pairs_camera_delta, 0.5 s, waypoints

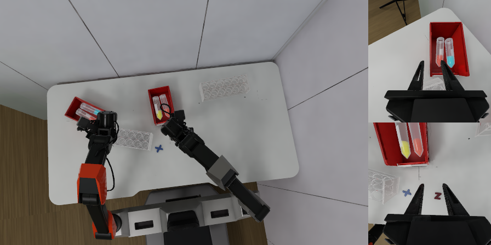R -16 37 1160, -10 -22 97, 99 -15 7, 42. L -417 18 1155, -73 -22 65, 42 -89 18, 38. Camera 1245, 2 -17 -98

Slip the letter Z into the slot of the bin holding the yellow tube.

R: position x=+33 y=+54 z=+45 rotation rx=-23.5 ry=+4.3 rz=+3.2 grip=+1 | L: position x=+0 y=+0 z=+0 rotation rx=-0.1 ry=+0.0 rz=+0.0 grip=-1
